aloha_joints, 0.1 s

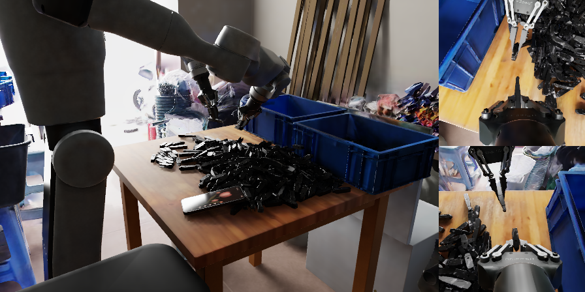R joints 0 81 -50 44 25 -17 -59, 601 98 64, -1 62 -79, 100 2 0, 13. L joints -34 -48 111 -74 -68 12 40, 563 215 74, 12 -41 -90, -96 -29 0, 13. Camera -120 -971 448, 48 81 -34, 86 -51 -1
[-0.600, -0.832, 1.938, -1.292, -1.192, 0.213, 0.700, 0.12, 0.007, 1.421, -0.880, 0.769, 0.441, -0.294, -1.034, 0.13]

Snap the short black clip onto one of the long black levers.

[-0.565, -0.889, 1.943, -1.173, -1.133, 0.098, 0.810, 0.00, 0.011, 1.430, -0.882, 0.761, 0.440, -0.291, -1.040, 0.00]
